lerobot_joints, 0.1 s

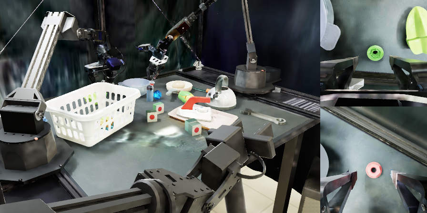R joints -50 14 27 -10 24 17, 352 -201 35, 36 21 -91, 50 -87 0, 56. L joints 42 48 -38 -1 78 126, 368 50 39, 0 -1 -100, -9 100 -1, 55. Camera -720 629 448, 71 -59 -38, -63 -77 0
{"right_j1.pos": -50.2, "right_j2.pos": 14.4, "right_j3.pos": 27.4, "right_j4.pos": -10.1, "right_j5.pos": 23.5, "right_j6.pos": 17.4, "right_grip.pos": 87, "left_j1.pos": 41.6, "left_j2.pos": 48.5, "left_j3.pos": -37.7, "left_j4.pos": -0.6, "left_j5.pos": 78.3, "left_j6.pos": 125.6, "left_grip.pos": 85}

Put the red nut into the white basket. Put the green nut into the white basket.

{"right_j1.pos": -50.3, "right_j2.pos": 18.1, "right_j3.pos": 26.3, "right_j4.pos": -11.1, "right_j5.pos": 21.4, "right_j6.pos": 18.2, "right_grip.pos": 87, "left_j1.pos": 41.8, "left_j2.pos": 48.4, "left_j3.pos": -35.2, "left_j4.pos": -0.5, "left_j5.pos": 75.9, "left_j6.pos": 125.8, "left_grip.pos": 83}
